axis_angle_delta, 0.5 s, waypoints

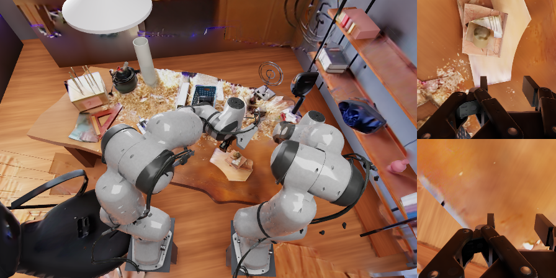R 398 -438 120, 0 1 -100, 80 60 0, 56. L 402 -107 175, 0 0 -100, -85 53 0, 51. Camera -171 -5 1188, 52 0 -86, 4 -100 3

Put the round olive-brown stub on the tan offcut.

right position: 0.0 0.0 0.0; rotation: -0.14 -0.96 -0.23 0.1; gripper: 5.6
left position: 0.0 -0.1 -0.1; rotation: -0.34 0.94 -0.02 0.1
